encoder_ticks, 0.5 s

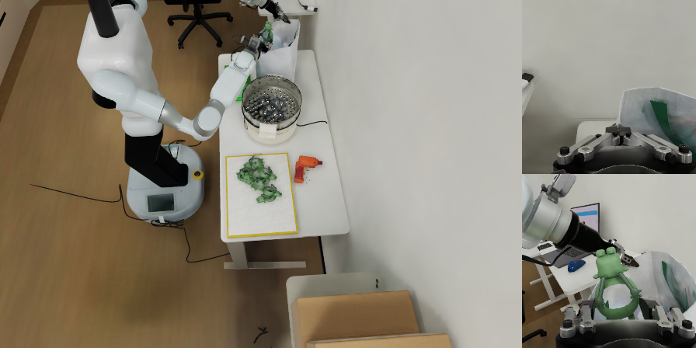R joints 3 77 -46 76 76 -17 0, 597 286 340, 41 87 -26, 84 -47 -26, 58. L joints 123 42 -62 -75 -124 15 -9, 730 433 301, 73 1 -68, -1 -100 -3, 3. Camera 469 -1011 1415, 4 45 -89, 100 -8 0
2084,2929,1527,2916,2917,1854,2052,58,3444,2522,1337,1199,633,2220,1943,3

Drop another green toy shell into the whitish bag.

2089,2969,1524,2877,2912,1858,2054,87,3444,2522,1337,1199,633,2220,1943,0
